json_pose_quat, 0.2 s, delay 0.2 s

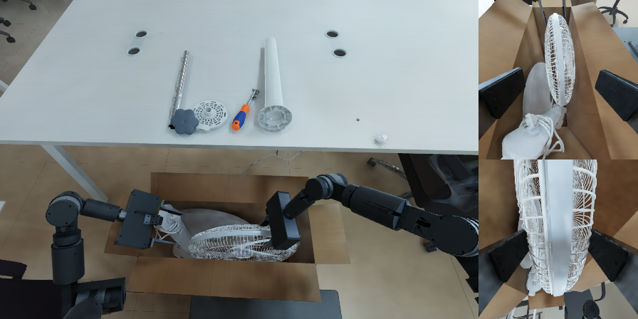R 369 7 497, -19 36 -91, -98 -11 16, 67. L 365 303 568, -3 -78 -62, -100 5 -1, 86. Camera 179 80 1331, 51 3 -86, 4 -100 -1
{"right": {"position": [0.369, 0.007, 0.497], "rotation": [0.071, -0.720, 0.662, 0.196], "gripper": 0.067}, "left": {"position": [0.365, 0.303, 0.568], "rotation": [0.312, 0.618, -0.655, 0.303], "gripper": 0.086}}

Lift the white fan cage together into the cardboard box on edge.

{"right": {"position": [0.368, 0.005, 0.475], "rotation": [0.067, -0.720, 0.662, 0.196], "gripper": 0.027}, "left": {"position": [0.366, 0.317, 0.588], "rotation": [0.310, 0.622, -0.654, 0.298]}}
